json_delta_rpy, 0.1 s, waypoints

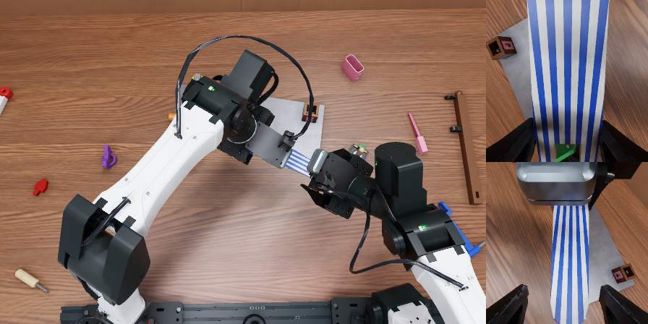R 255 -109 183, 53 60 -60, 84 -47 27, 58. L 332 1 161, 15 -28 -95, -82 50 -28, 47. Camera 27 32 912, 33 -1 -95, -2 -100 0

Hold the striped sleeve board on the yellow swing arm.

{"right": {"position": {"x": 8.2, "y": 2.0, "z": -9.0}, "rotation": {"roll": -0.5, "pitch": 0.9, "yaw": -2.4}}, "left": {"position": {"x": -0.7, "y": -0.8, "z": 0.6}, "rotation": {"roll": 0.1, "pitch": 0.0, "yaw": 0.0}, "grip": 0.04}}
